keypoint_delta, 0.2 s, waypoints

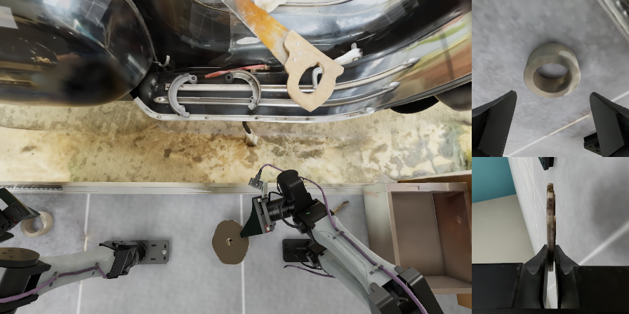R 52 727 -79, -90 34 -26, 33 94 8, 7. L -597 751 -57, -10 99 13, 74 -1 67, 86. Camera 824, 4 98 19, 100 -4 0

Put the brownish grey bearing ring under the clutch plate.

R500499499502508502498494501 L503541498502500503494500499
